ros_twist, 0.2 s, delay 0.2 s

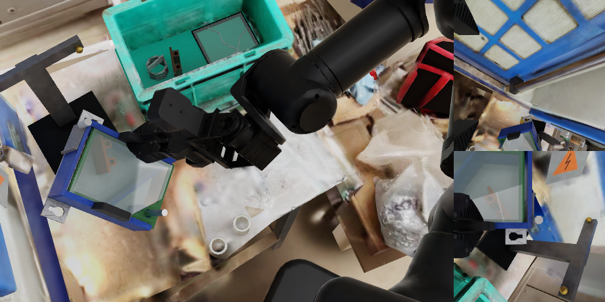R 472 -210 166, 73 16 -66, 22 -98 0, 12. L 265 227 540, 56 -11 -82, -18 -98 1, 108. Camera 178 19 1032, 16 -31 -94, -88 -47 0

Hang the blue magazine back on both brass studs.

right_twist: {linear: {x: 0.015, y: 0.009, z: 0.019}, angular: {x: 0.28, y: -0.62, z: -0.29}}
right_gripper: {position: 0.000}
left_twist: {linear: {x: 0.000, y: 0.000, z: 0.000}, angular: {x: 0.00, y: 0.00, z: 0.00}}
left_gripper: {position: 0.108}
